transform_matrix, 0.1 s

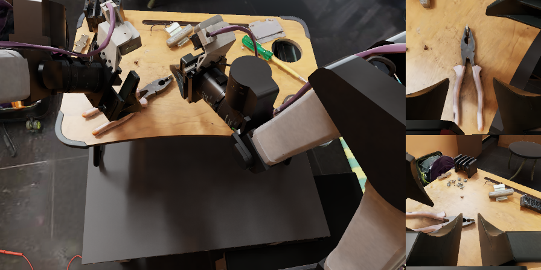R 428 -40 99, 87 49 -7, 49 -87 -1, 25. L 404 67 51, 36 -71 -61, -87 -48 5, 77. Camera 56 6 541, 43 -14 -89, -15 -99 9
right matrix: 0.065 0.489 0.870 0.428 0.025 -0.872 0.489 -0.040 0.998 -0.010 -0.069 0.099; gripper: 0.025
left matrix: 0.328 -0.875 0.357 0.404 -0.516 -0.482 -0.708 0.067 0.791 0.048 -0.609 0.051; gripper: 0.077

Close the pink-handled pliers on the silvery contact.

done
